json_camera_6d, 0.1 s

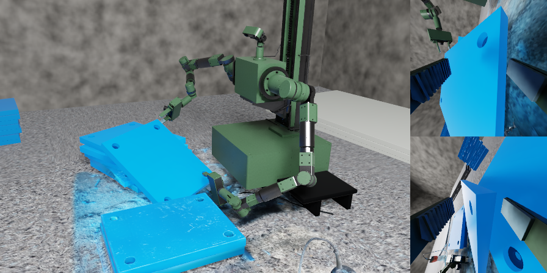R -264 -105 2169, -65 56 -52, -19 54 82, 71. L 11 235 1898, -44 -22 87, 21 92 34, 83. Camera 965, 0 -94 -34
{"right": {"position": [-0.264, -0.105, 2.169], "rotation": [-0.736, -0.629, 0.251, -0.185, 0.544, 0.819], "gripper": 0.071}, "left": {"position": [0.011, 0.235, 1.898], "rotation": [0.874, -0.333, 0.354, 0.213, 0.917, 0.338], "gripper": 0.083}}

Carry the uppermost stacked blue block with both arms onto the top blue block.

{"right": {"position": [-0.266, -0.102, 2.168], "rotation": [-0.737, -0.627, 0.251, -0.183, 0.544, 0.819], "gripper": 0.070}, "left": {"position": [0.011, 0.235, 1.898], "rotation": [0.874, -0.333, 0.354, 0.213, 0.917, 0.338], "gripper": 0.083}}
